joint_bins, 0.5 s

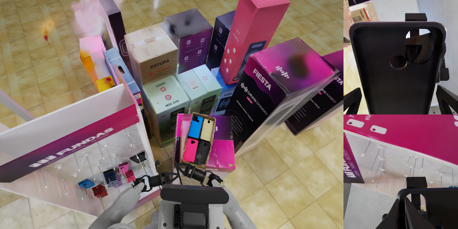R joints 16 -28 25 125 -95 -34 7, 358 43 281, 35 93 10, 26 0 -96, 7. L joints -25 41 -19 -123 93 33 24, 314 41 235, 29 -95 9, -27 1 96, 88. Camera 71 54 1348, 49 3 -87, 6 -100 0

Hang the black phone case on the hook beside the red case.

128 128 128 128 128 128 128 0 134 130 121 128 130 125 125 236
